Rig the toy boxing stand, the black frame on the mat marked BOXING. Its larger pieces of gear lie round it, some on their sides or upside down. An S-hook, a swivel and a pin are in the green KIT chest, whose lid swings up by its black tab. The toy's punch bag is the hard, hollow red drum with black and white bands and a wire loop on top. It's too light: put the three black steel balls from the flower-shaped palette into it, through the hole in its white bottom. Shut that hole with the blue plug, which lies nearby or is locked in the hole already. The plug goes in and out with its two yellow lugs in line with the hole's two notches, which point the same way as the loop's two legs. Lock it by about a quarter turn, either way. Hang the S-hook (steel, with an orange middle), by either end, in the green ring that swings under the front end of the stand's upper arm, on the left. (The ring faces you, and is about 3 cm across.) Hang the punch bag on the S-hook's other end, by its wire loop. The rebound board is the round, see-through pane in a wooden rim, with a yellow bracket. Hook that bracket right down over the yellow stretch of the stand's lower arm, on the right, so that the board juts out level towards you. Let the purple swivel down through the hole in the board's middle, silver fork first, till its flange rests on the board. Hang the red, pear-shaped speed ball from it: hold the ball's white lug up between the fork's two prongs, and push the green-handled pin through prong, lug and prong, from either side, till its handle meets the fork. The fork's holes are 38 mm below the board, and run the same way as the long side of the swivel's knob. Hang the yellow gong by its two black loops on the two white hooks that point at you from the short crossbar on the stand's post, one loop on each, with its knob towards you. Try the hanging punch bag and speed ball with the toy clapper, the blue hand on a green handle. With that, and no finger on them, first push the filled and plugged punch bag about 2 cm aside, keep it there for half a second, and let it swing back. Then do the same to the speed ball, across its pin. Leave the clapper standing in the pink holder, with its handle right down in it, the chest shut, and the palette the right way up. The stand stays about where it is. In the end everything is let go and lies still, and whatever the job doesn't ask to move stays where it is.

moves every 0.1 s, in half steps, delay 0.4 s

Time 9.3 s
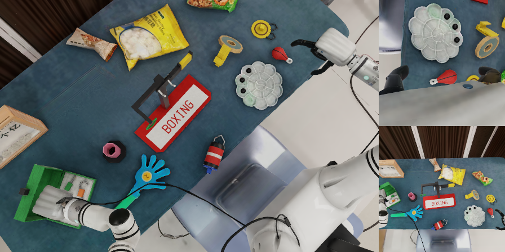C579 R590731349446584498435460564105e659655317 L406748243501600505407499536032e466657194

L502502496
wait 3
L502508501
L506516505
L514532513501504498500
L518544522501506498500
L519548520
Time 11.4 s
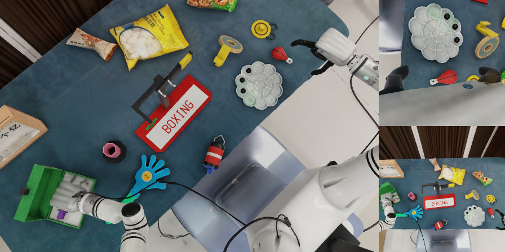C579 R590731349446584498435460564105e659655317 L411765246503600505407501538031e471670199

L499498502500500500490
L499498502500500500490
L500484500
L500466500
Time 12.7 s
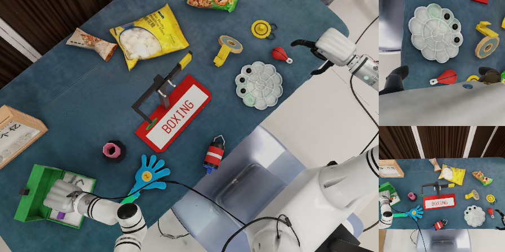C579 R590731349446584498435460564105e659655317 L411754247504600505408501538014e467661197

L510496511510502498490
L523494522519506498490
L531490533528508498490
L538488536530508497490
L538484536533508496490
L540484537534510494490
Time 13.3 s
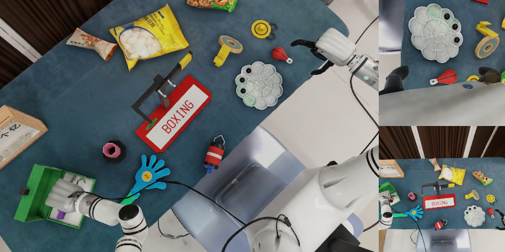C579 R590731349446584498435460564105e659655317 L413753249505599511408500538014e467661195

L543486536532512493490
L543484534531512491490
L543480534531510491490
L543478534531510491490
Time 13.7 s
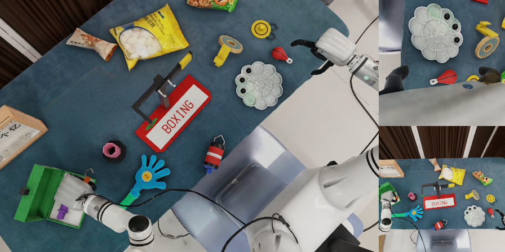C579 R590731349446584498435460564105e659655317 L420751256508595531409494542014e468664188

L545478535530512488490
L543476534528514487490
L542472533528512487490
L542470532527512486490
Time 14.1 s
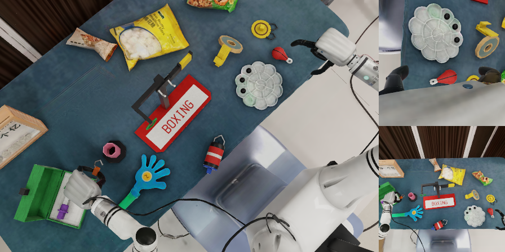C579 R590731349446584498435460564105e659655317 L429746265518581555412489546014e471667179

L542470532528512484490
L542468532528514484490
L543468530526514484490
L543466530524512483490
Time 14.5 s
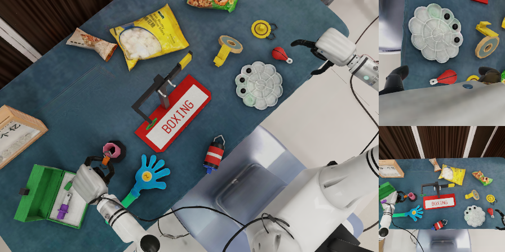C579 R590731349446584498435460564105e659655317 L437741271530566569414487549014e474670174

L543466530524512483490
L543464530526514484490
L542464529524514483490
L543462530524514483490
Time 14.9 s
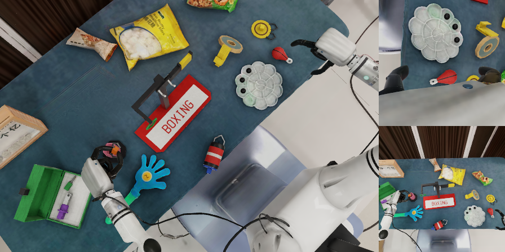C579 R590731349446584498435460564105e659655317 L447732279545542579417488554014e476673171

L543462530524514483490
L543468530520512485490
L542472529517510488490
L535486528510508494490
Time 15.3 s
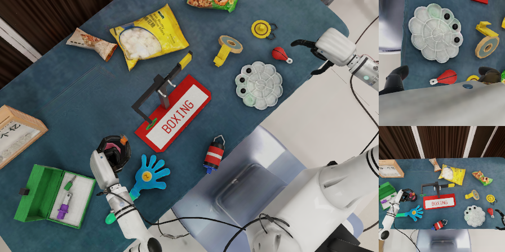C579 R590731349446584498435460564105e659655317 L455723285557518581420489559014e477675173

L526498524
L522502519
L512500512
L508500511
